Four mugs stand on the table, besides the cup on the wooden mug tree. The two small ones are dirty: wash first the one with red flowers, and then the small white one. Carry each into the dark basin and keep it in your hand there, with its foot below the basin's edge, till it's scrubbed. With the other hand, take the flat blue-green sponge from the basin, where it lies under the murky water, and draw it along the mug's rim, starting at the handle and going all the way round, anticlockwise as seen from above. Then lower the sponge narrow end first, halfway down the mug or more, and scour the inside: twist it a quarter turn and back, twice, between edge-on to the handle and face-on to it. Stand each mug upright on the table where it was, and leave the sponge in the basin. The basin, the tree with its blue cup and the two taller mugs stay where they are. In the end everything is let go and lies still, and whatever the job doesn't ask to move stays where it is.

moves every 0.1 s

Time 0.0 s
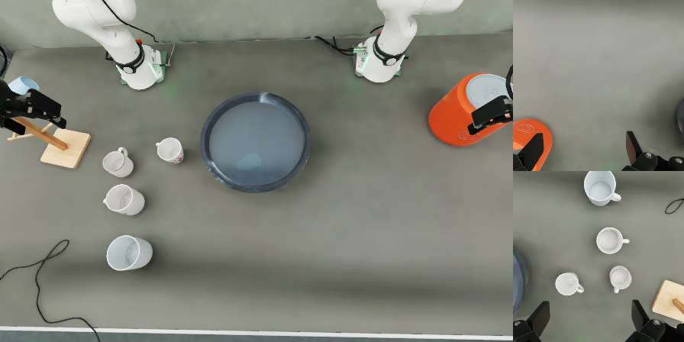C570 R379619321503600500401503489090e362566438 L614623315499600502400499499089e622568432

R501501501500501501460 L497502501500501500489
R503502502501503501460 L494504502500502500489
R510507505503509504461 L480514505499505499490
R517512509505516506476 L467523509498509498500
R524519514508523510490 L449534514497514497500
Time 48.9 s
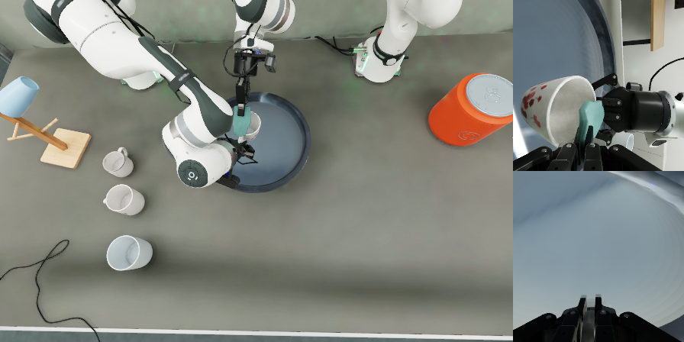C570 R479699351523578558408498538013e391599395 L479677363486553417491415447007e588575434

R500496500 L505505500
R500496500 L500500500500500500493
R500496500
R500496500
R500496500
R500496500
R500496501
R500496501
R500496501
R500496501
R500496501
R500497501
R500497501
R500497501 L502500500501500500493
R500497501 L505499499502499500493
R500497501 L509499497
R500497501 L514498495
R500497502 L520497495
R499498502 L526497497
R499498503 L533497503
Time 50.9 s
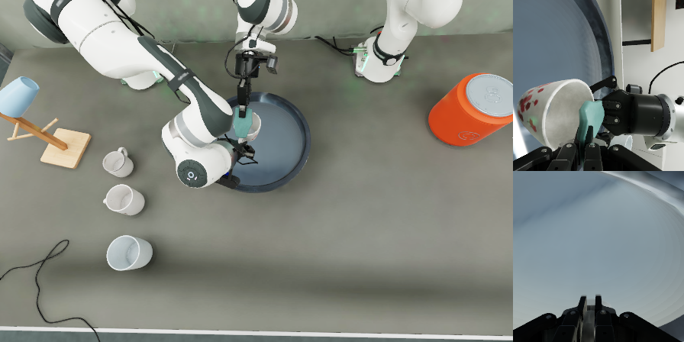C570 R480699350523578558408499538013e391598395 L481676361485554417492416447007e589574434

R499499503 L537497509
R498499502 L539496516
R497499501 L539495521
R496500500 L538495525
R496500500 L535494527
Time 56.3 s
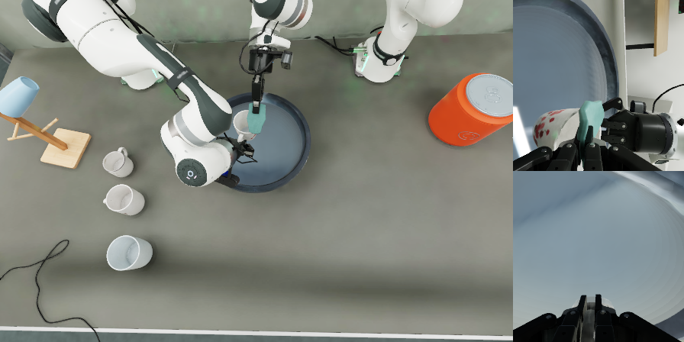C570 R479698351523578558408498538013e391598395 L491676365486555418492417445007e597571438

R502501499
R502501500
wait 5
L499497500501498501493
L498496500503497502493
L494489500509489505493
L490482501515482508493
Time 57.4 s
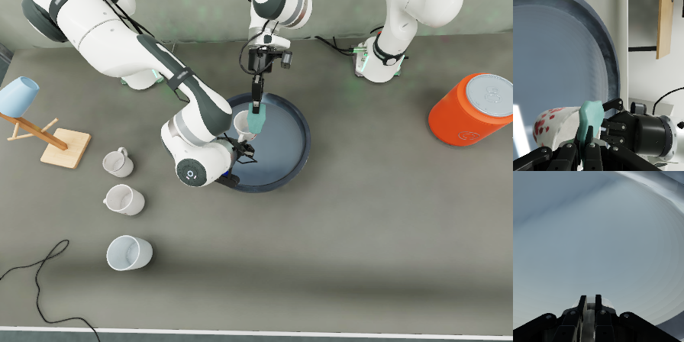C570 R480698351523578558408499539013e391598395 L491675365488558420497419442007e596571438

L486477501521475511493
L483474500523472511493
L482476500525470511493
L480480501527469511493
L480485502528469511493
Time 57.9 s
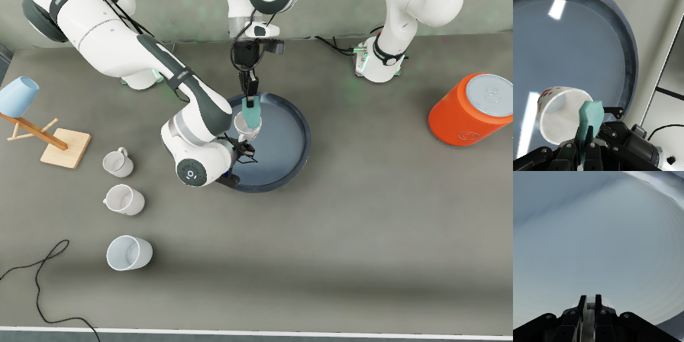C570 R480698351524578558408499539013e391598395 L487667365501576435531438428007e595572437

L480488503528469512493
L482491502529470512493
L484491503529469513493
L487492501529468513493
L489493500529468513493
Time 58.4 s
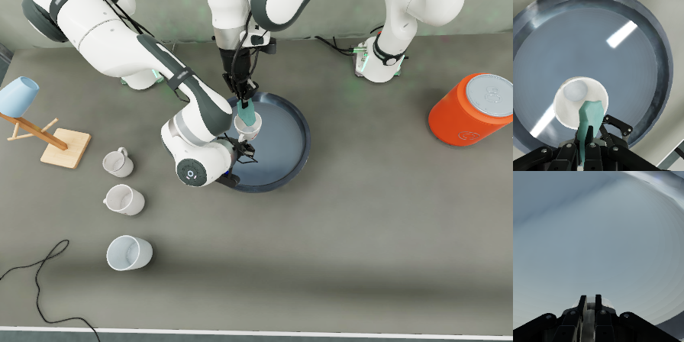C570 R480698351524578558408499539013e391598395 L483664363505595469572474435007e590576429

L491499500526472512493
L492505500523476511493
L493515503517485507493
L494523507512491504493
L494529509508496503493
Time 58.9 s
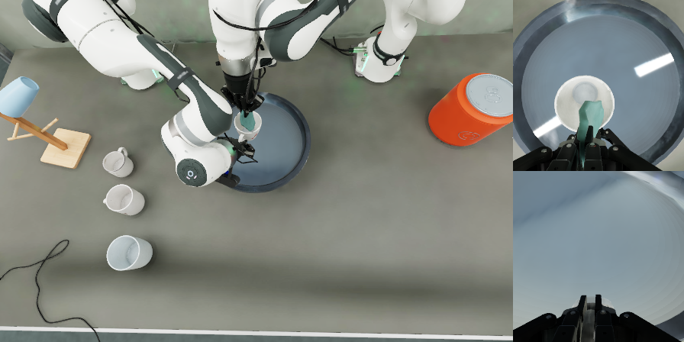C570 R480698351523578558408499539013e391598395 L483669359501599488587493451007e588579422

L495532510506498502493
L499530508505499502493
L503527506505499502493
L504517505504500502493
L504509504503500502493
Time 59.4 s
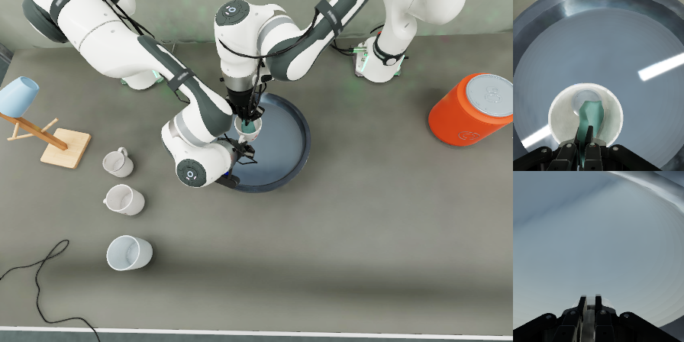C570 R480699351524578557408499539013e391598395 L483680358500600491588495452007e587581419

R498498502 L507503503503485503493
R498497502 L510500503503470503493
R498497502 L512498505503449505493
R498498503 L513497507503438505493
R497498503 L512496508503450504493
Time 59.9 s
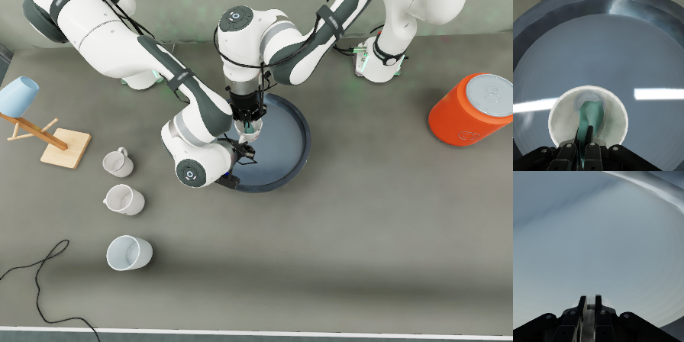C570 R480699350524578557408500539013e391598395 L484683358499600492600501499007e587581419

R497499504 L512494511503445504493
R497499504 L512492514503441505493
R497499504 L512491514503450504493
R496499503 L510491517503445504493
R496499503 L508490519503441505493
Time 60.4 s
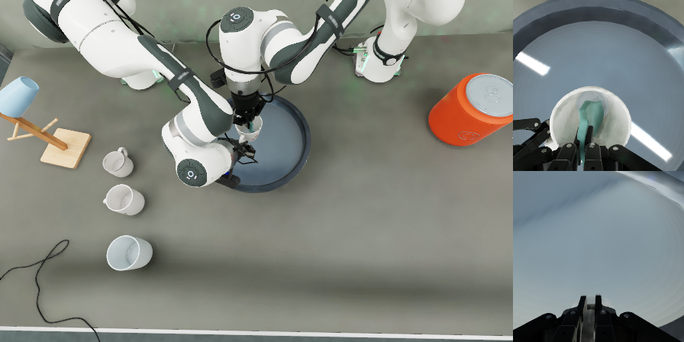C570 R480699351524578557408500539013e391598395 L485683358499600491577506563007e586580421

R497499502 L506490518503451504493
R497499501 L505490518503455504493
R498499500 L505490518503457504493
R498499500 L505489517503465504493
R498500499 L504489517503475503493
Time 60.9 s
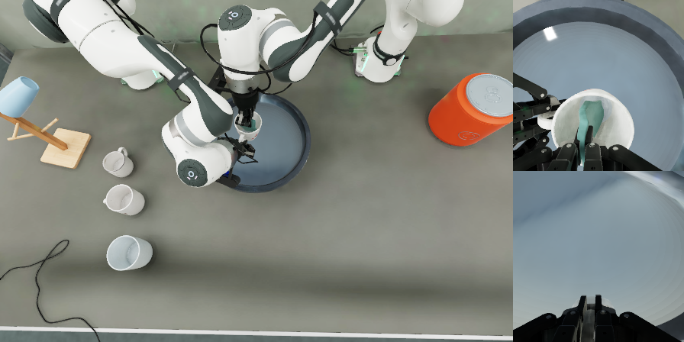C570 R480699351523578558408499538013e391598395 L485684359500600490534509594007e585580422

R498500499 L505489515503501501493
R498500499 L506488513503523499493
R498500499 L506488511503547497493
R498500499 L506488510503542498493
R498500499 L507489508503551497493
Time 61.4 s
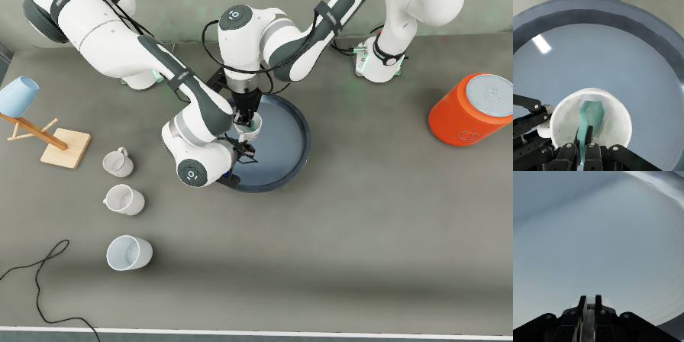C570 R480699351523578558408499538013e391598395 L485683359500600491559507580007e586580422

R498500499 L507489509503539498493
L507489506502550497493
L506489506502539497493
L506490504501550496493
L506490504501539497493
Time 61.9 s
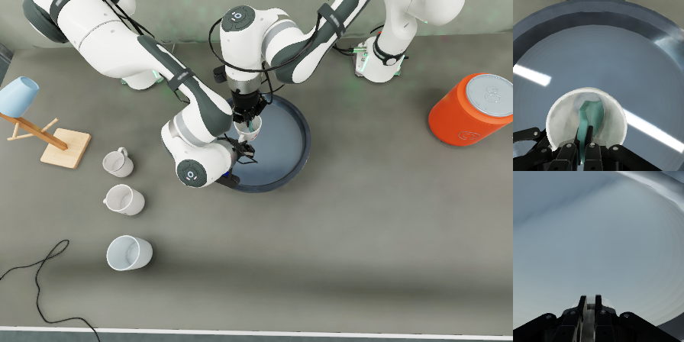C570 R480699351524578558408499539013e391598395 L485683359498600493593504538007e587580421

L505491501500552496493
L505491499500560495493
L505492499499552495493
L504493497499549495493
L503494496499547495493
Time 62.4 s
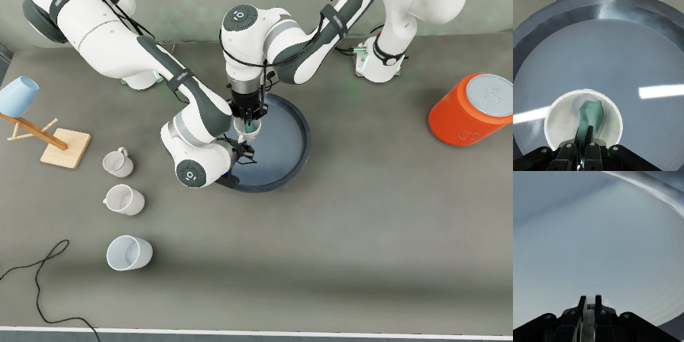C570 R479699351523578558408499539013e391598395 L484682359497600493597501476007e588580420

L503495497499539495493
R501499502 L503496497499529496493
R501499502 L503496497500518497493
R501499502 L503496496500511497493
R501499502 L503496496500506497493
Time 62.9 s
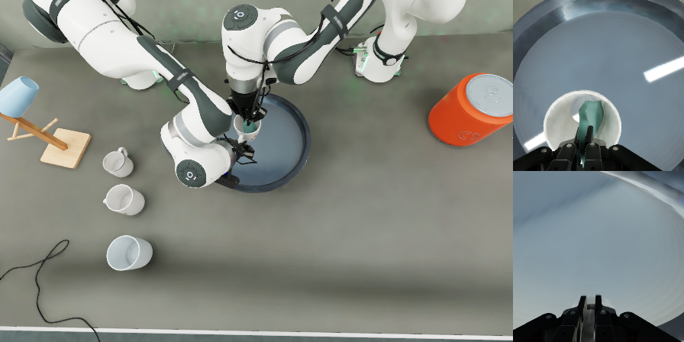C570 R479699351523578558408499539013e391598395 L484682359497600493587499451007e589580419

R501499502 L503496496500505498493
R501499502 L503496496500504498493
L503496496500504498493
L503496496500504498493
L503496496500504498493
L503496496500504498493
L503496496500504498493
L503496496500504498493
L503496496500503498493
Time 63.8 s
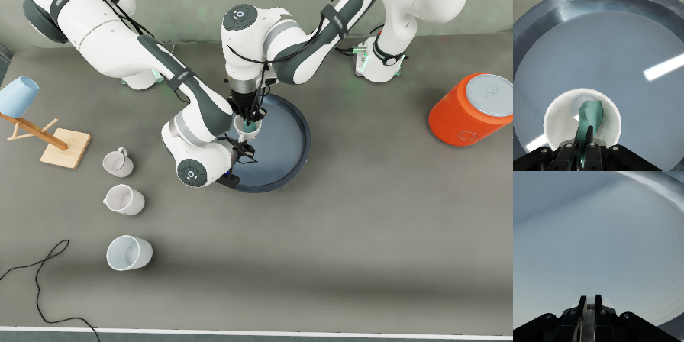C570 R480699351523578558408499538013e391598395 L484681359498600493586499449007e589580419

L503496496
L503497497
L503498497
R499501501 L503498497
R499501501 L503499498
R499501501 L503499498
R499501501 L503499498
R499501501 L503499498
R499501501 L503499498
R499501501 L502499498
R499501501 L504499499500482500493
R499501501 L506499500501464501493
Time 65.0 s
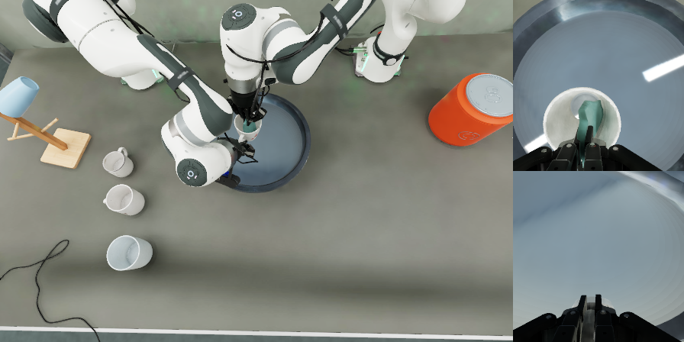C570 R480698351523578558408499538013e391598395 L484681359498600493589499454007e589580418

R499501501 L507499502501442503493
R498501501 L509500505501432503493
R498501501 L509501506501445502493
R498501501 L510500509501441503493
L510499510502437504493
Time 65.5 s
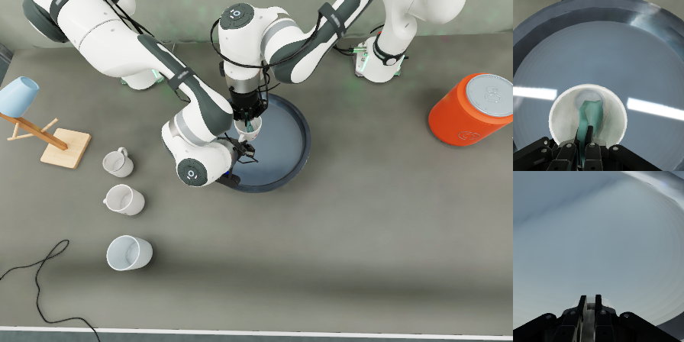C570 R480698351523578558408499538013e391598395 L484681358499600492597503522007e588580419

L510499511502447504493
L510498514502441504493
L509497516502437505493
L509497516503446505493
L507496517503450505493
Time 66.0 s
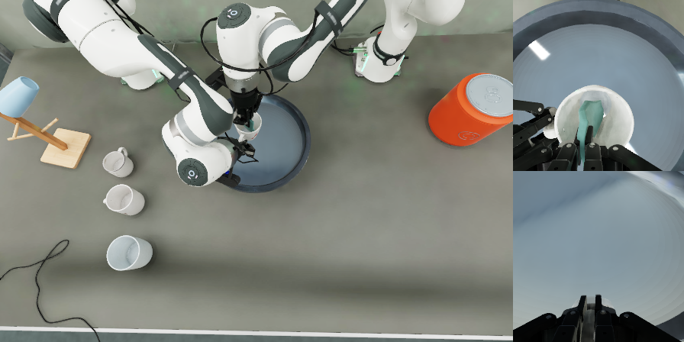C570 R480699352523578558408499538013e391598395 L485682358500600491565507576007e586580421

R499500498 L506496518503452505493
R499499498 L506496518503460504493
R499499497 L505496518503470504493
R499499497 L506496517504497502493
R499499497 L507496516504519500493
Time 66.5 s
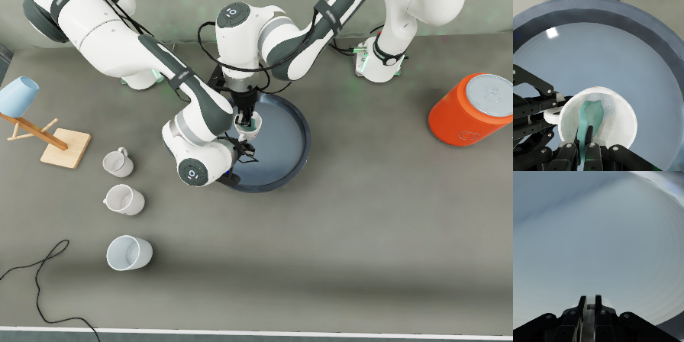C570 R480699352523578558408498538013e391598395 L485682359500600490534509594007e586580421

R499499497 L507495513504543498493
R500499497 L507495512503538499493
R500499497 L507495509503547498493
R501499498 L508495508503535499493
R501499498 L507496506502545498493
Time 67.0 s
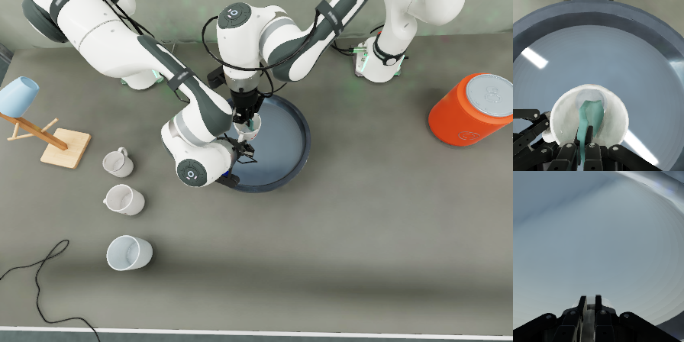C570 R479699351523578558408498538013e391598395 L485682359500600492578505563007e587580421

R501499498 L507496506502534499493
R501499498 L506497504501546498493
L507497504501535498493
L505498501500549497493
L504499499500556496493
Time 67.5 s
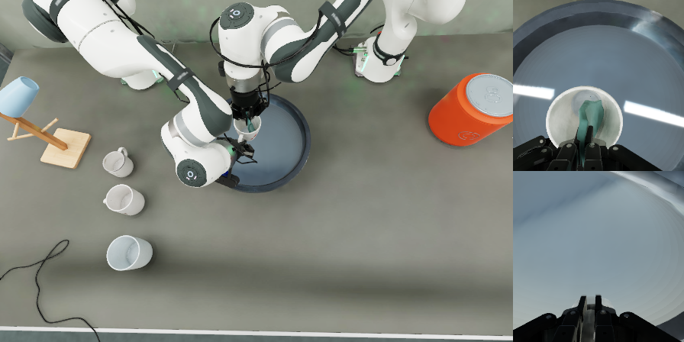C570 R479699351523578558408498539013e391598395 L485681359499600494599501512007e588580419

L504499498499549497493
L503500496499545497493
L501501496498543497493
L501502496499535497493
L500503496499526498493
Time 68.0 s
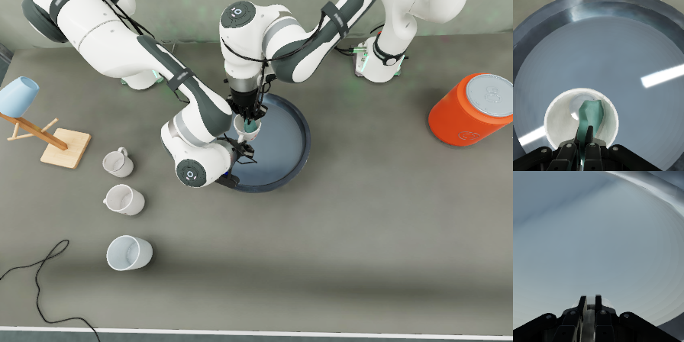C570 R479699351523578558408499539013e391598395 L485680359499600494590498456007e589580418

L499501497499514499493
L498500499499507499493
L495490504500503499493
L492481508
L491468509
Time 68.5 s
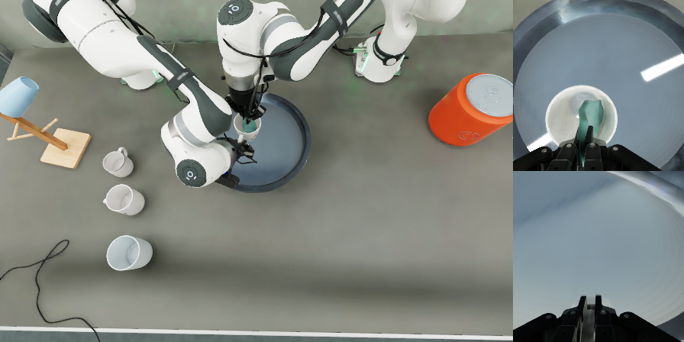C570 R479699351523578558408498538013e391598395 L484677359500600493585497448007e589580418

L491459511
R502499498 L498454513
R503499497 L504452517
R503499497 L520456522
R503499497 L533460527
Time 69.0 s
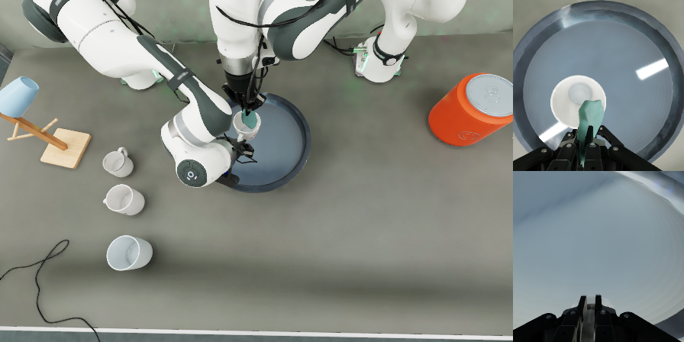C570 R479699352522578559408498538013e391598395 L486662358501600491585494448007e591578420

R503500497 L533472528502500503493
R502500497 L530482530503500503493
R502501497 L519493529503500503493
R502501497 L509499527503500503493
R502501497 L501502525503500503493
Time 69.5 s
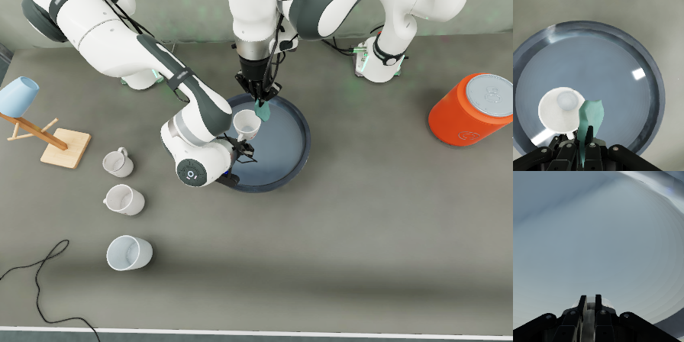C570 R479698352523578559408498538013e391598395 L495656359503599490585492448007e598573427

R502501497 L497502523504500504493
R502501497 L496501521504499504493
R502501498 L495500520503499505493
L495499520503499505493
L495499520503499505493
L495499520503499505493
L495499520503499505493
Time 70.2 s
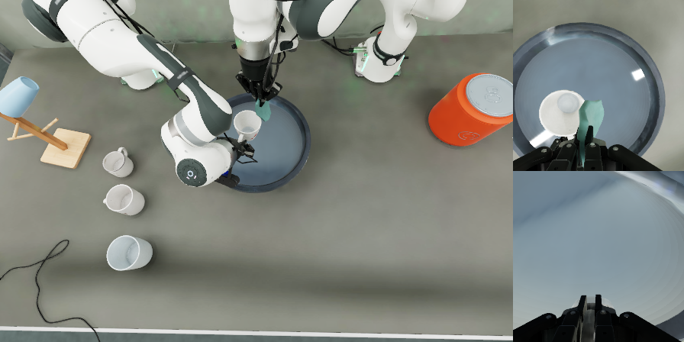C570 R479698351523578558408499538013e391598395 L495656360503600490585493447007e598573427

L495499520503499505493
L497499519503500504493
L500500515502500502493
L501500509
L500501505
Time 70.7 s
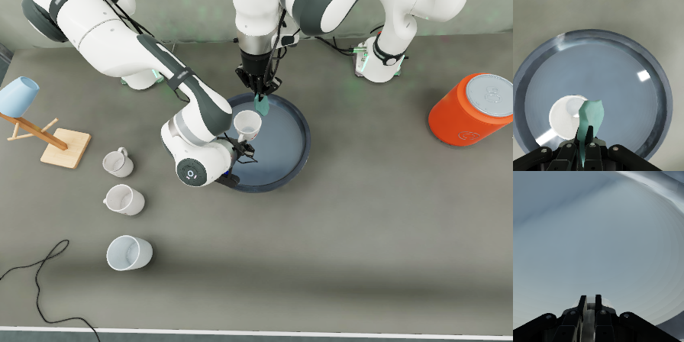C570 R479698351523578558408499538013e391598395 L495656364500600492585496448007e599572430

L498502504
L498502503
L498502503
L498501503
L498501503
L498501503
L498501503
L498501503
L498501502
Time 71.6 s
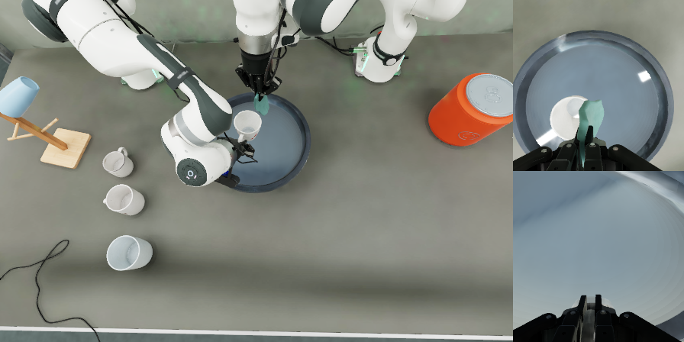C570 R479698351523578558408499538013e391598395 L495656365500600492585496448007e599572430

L499501502
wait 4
R498498500
R496495500
R486485500500503500490
R475475501500506500490
R459466501500513500490
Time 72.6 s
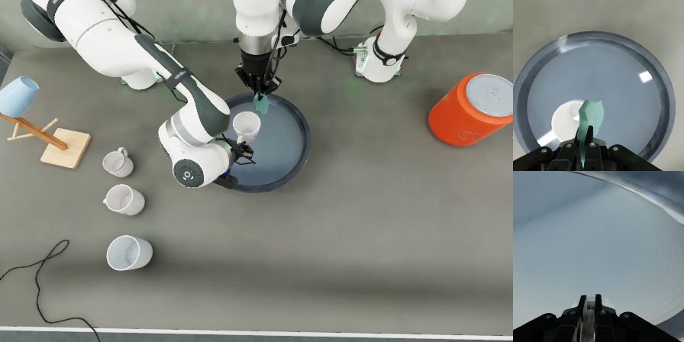C570 R479698350524579557408499539013e391598395 L495656365499600493585497448007e599572430

R446459505501520499490
R435459509501526500490
R428463513500530501490
R424471518500532502490
R424477521500534502490
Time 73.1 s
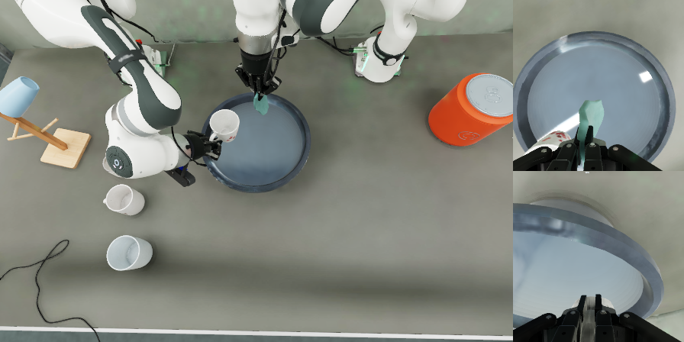C570 R461685345540577549422501562013e378582406 L495656365499600493585497448007e599572430

R423484525501535502490
R423489526501535502490
R423497528501535502490
R424502528500535502490
R426511530500536502490
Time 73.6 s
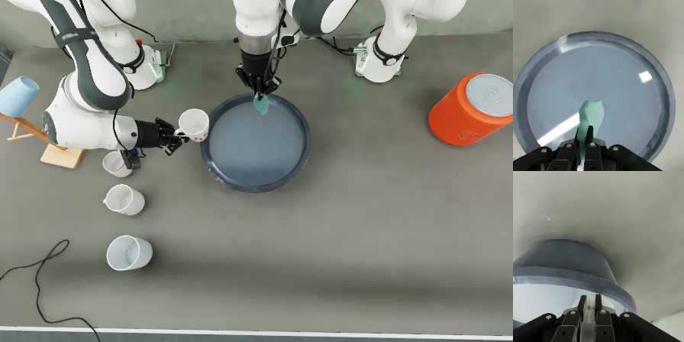C570 R432683349557577528455500589013e367569428 L495656365499600493585497448007e599572430

R429518531500536502490
R434528531501537501490
R439536530501536501490
R447544527501535501490
R453548525500533501490
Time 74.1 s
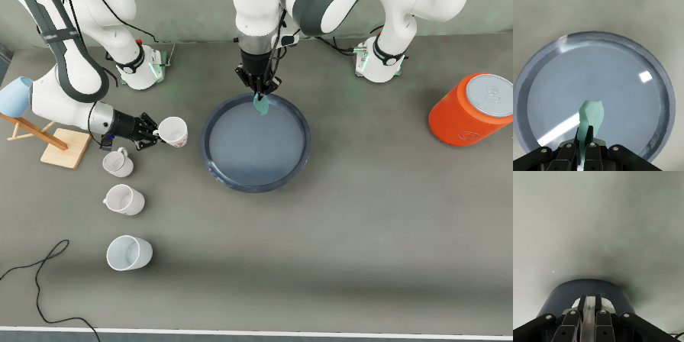C570 R413694354563578505493499600013e363566441 L495656365499600493585497448007e599572430

R462550521499530501490
R468549518499528501490
R475548515500525501490
R481550512501523501490
R486549510501520502490
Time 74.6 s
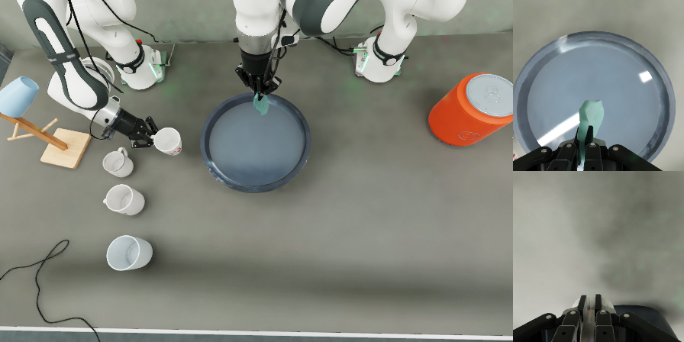C570 R403711357562576481529501596013e363566438 L495656365499600493585497448007e599572430

R489547509502518502490
R491541509502514502490
R493533506502510502490
R494526503501507502490
R494520502501504502490
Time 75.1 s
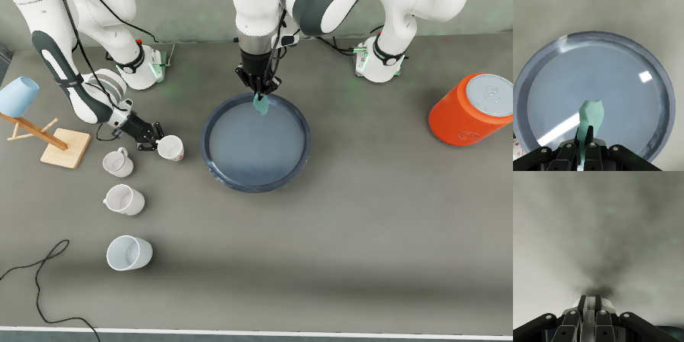C570 R401726358557577471546499589013e366570424 L495656365499600493585497448007e599572430

R495516503500503502490
R494513504
R494509504
R494507505
R494506507
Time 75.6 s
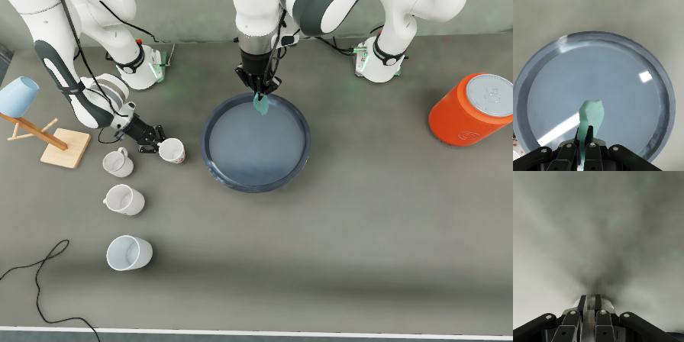C570 R401728357557577470547500588013e366572420 L495656365499600493585497448007e599572430

R494506507
R494506508
R494506508
R494506508
R494506508
R494506508
R494506508
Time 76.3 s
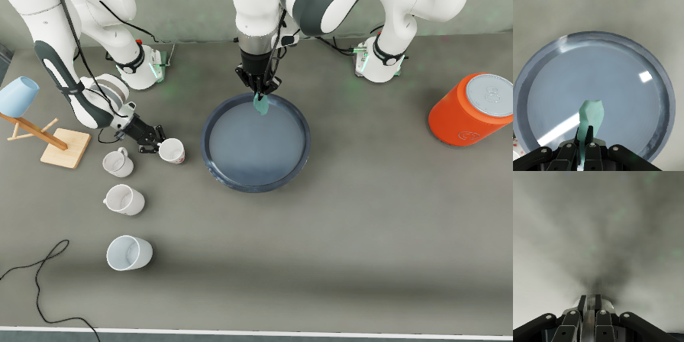C570 R401729357557577469547500588013e366572420 L495656365499600493585497448007e599572430

R494505508
R494505508
R494505508
R494504508
R494504508
R494504508
R494504508
R494504508
R495504508
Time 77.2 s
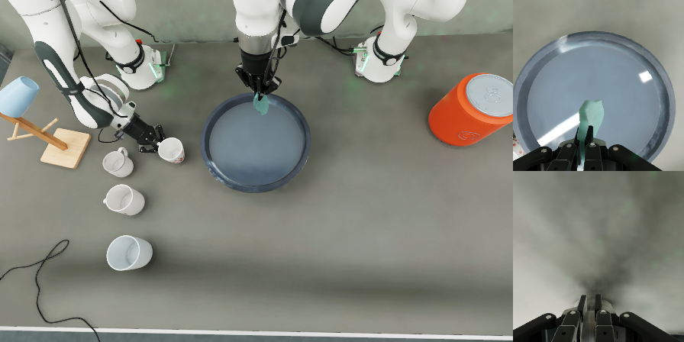C570 R401729358556577469548500588013e366572419 L495656365499600493585497448007e599572430

R496503506
R497502505
R497502504
R497502504501499501540
R497502504501499501540 L499500500499501499493
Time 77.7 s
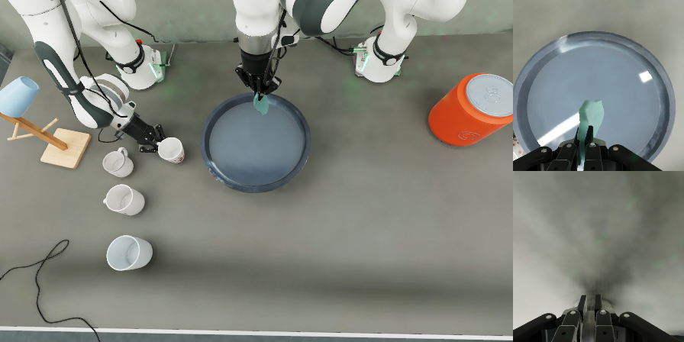C570 R400730358556577470548500588019e366572419 L495656365499600493585497448007e599572430

R496499505501499501540 L499500501497503496493
R499494502500499500537 L498500501495506492493
R497479499499501499525 L498500501492509488493
R495466499499502499513 L497499498489512484493
R491454500500509501500 L493498496488513483493
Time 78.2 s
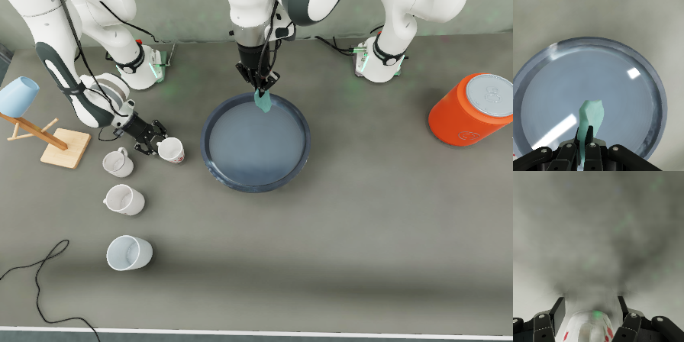C570 R398731361553580471548499588061e366572419 L496656368506599488581488442007e598572431

R488442501501516502500 L489499495487513482493
R489439503502525505500 L487502493487513483493
R493440505502530506500 L485503492487512483493
R496444506502534507500 L485503491486512484493
R497449506501536506500 L485502491485512484493
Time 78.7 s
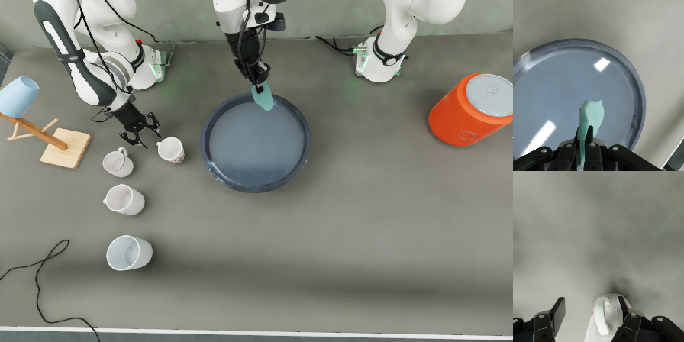C570 R390718363531587462575501566061e367566439 L495655370523592468563460433007e592574431

R495454504501536505500 L485501491484512485493
R493456501500536505500 L485500492484512486493
R489458495498535504500 L485499492483512486493
R486460490497534504500 L485498491483512487493
R475465485495534502500 L485498492482513487493
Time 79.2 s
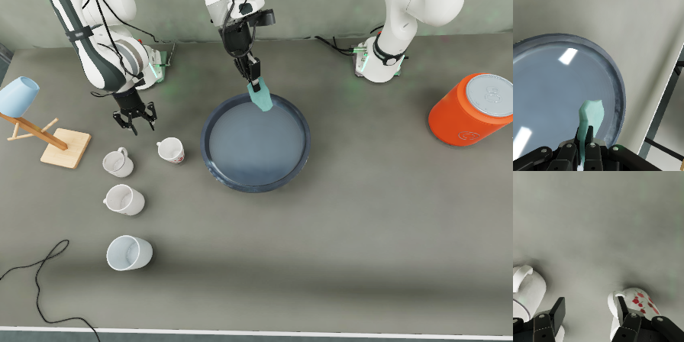C570 R384708368504592460595509529061e371566449 L493655370531579447543439434007e587576432

R467470483493534501500 L486498492481513488493
R458479480491531498500 L487499493481513488493
R452485479488528496500 L488498495480513489493e487508497
R448494476487522494500 L488498495481512490493
R445501476486517492500 L488499496483511492493
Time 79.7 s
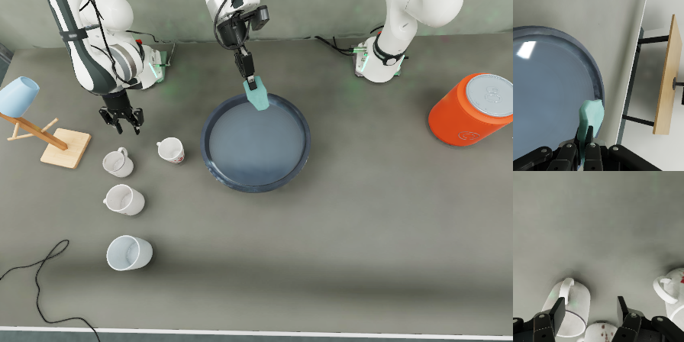C570 R370707366492590458600506494061e377567450 L490654371530562427522421442007e585577434

R453503477487511494500 L489500494487507496493
R461503480489507496500 L491500492490504498493
R476498482491503499500 L491499492492502500493
R486494484493500501500 L491498493494501501493
R493490485493498502500 L490498494494500501493
